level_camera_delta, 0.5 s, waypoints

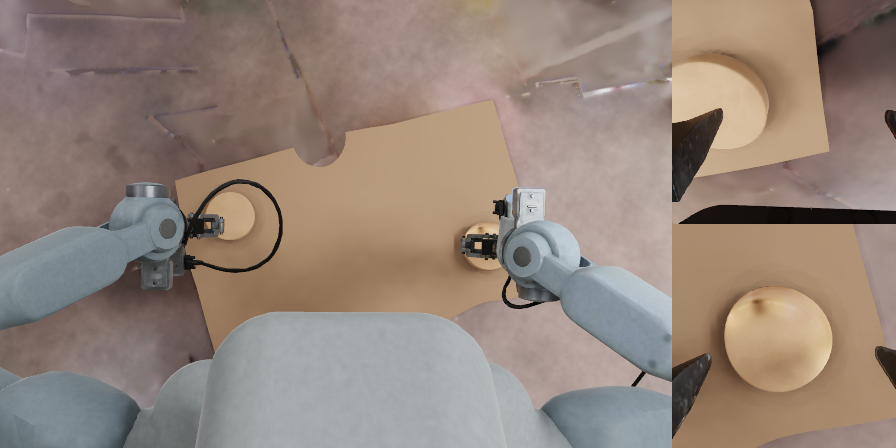R 272 1382 228, 0 98 21, 100 0 -3, 100. L -253 1390 265, 1 98 21, -100 0 2, 100. Camera 1438, 0 98 19, 100 0 0

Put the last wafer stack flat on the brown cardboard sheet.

R554453487501499500501 L368500457500500500501
